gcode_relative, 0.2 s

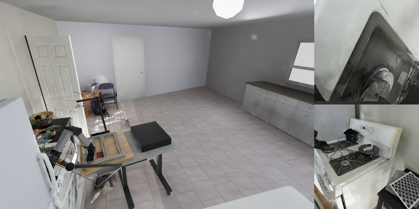R 341 340 6, 51 33 -79, 67 43 61, 48. Camera -344 1457 1047, -23 -90 -38, -97 25 0

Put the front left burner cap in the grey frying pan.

G91 G1 X0.0 Y0.0 Z0.0 A0.0 B0.0 C0.0 S49.2
